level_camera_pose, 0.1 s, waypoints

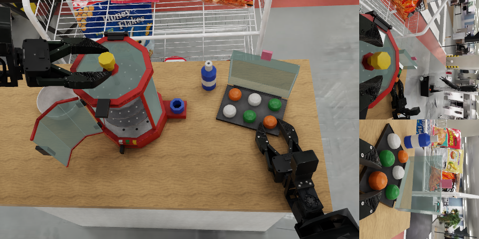R 175 834 375, -18 22 96, 98 0 18, 43. L -204 571 415, 90 37 22, 23 1 -97, 56. Camera 851, -8 90 43, 100 9 0
R544708344482522596598500518043 L449643354590537522523501403056

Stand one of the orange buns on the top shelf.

R544709344483522596598500518027 L449642354591537517518501402056
